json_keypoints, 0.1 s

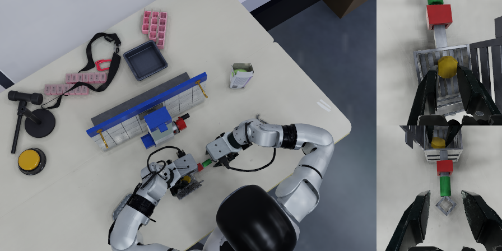R 219 -78 59, 7 64 -77, 100 -8 1, 39. L 220 24 29, -25 -41 -88, -96 19 19, 23. Camera 80 115 1139, 23 -17 -96, -59 -81 0
{"right": {"points": [210.7, -154.6, 151.3, 189.2, -75.3, 58.9, 248.0, -80.3, 59.8]}, "left": {"points": [250.7, 73.5, 134.5, 199.4, 28.3, 33.5, 240.9, 20.2, 25.3]}}

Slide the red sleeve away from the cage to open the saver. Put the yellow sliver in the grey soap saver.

{"right": {"points": [210.6, -154.5, 151.2, 188.7, -75.4, 58.7, 248.5, -80.5, 59.6]}, "left": {"points": [249.9, 73.8, 134.4, 192.4, 29.9, 34.6, 246.4, 19.3, 23.9]}}
